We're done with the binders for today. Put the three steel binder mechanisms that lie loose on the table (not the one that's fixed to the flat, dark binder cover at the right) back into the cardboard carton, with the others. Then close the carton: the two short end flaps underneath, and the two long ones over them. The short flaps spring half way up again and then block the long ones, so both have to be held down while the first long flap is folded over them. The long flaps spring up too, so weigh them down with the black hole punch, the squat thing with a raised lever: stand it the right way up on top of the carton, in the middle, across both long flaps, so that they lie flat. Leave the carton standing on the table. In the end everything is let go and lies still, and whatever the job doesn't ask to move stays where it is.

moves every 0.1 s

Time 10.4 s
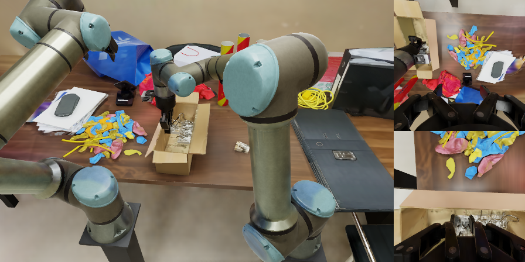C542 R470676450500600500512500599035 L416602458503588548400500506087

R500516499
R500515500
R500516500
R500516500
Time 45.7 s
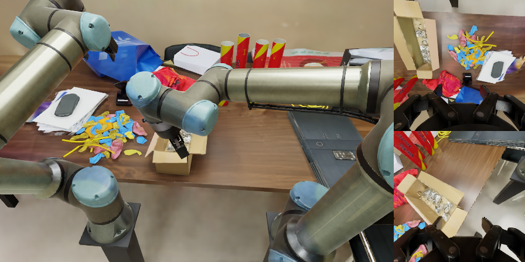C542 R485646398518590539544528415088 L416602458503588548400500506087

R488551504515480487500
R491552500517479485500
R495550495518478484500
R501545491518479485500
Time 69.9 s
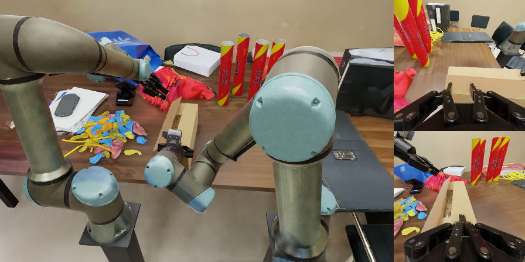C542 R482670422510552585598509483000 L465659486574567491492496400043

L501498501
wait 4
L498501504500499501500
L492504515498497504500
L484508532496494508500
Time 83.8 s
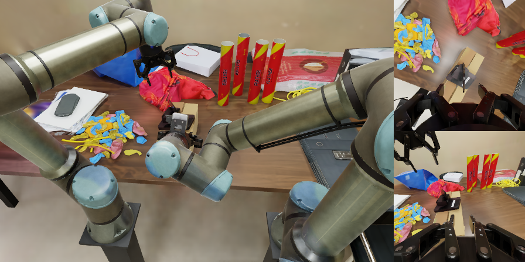C542 R488645409510552585598509483042 L465626459516599505591484537083

R500500500500500500540 L500500500500500500507
R500500500500500500539
R500500500500500500527
R500500500500500500516
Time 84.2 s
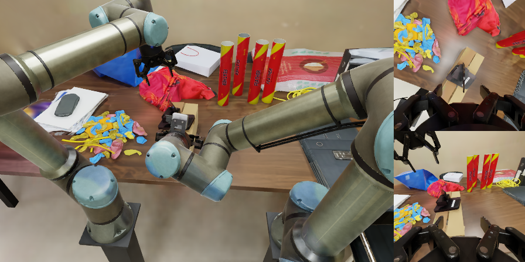C542 R488645409510552585598509483085 L465626459516599505591484537087

hold
hold
hold
hold
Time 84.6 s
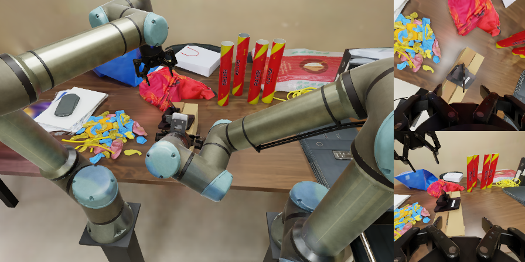C542 R488645409510552585598509483087 L465626459516599505591484537087

hold
hold
hold
hold
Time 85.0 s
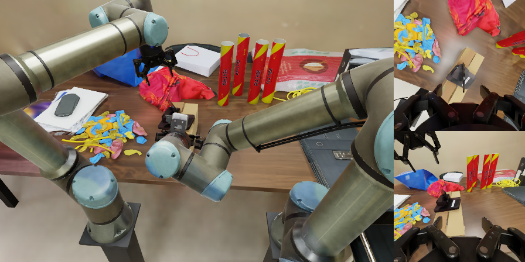C542 R488645409510552585598509483087 L465626459516599505591484537087

hold
hold
hold
hold
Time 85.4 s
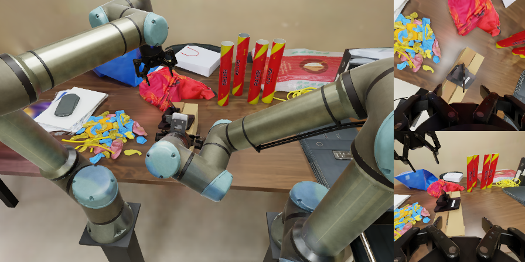C542 R488645409510552585598509483087 L465626459516599505591484537087

done
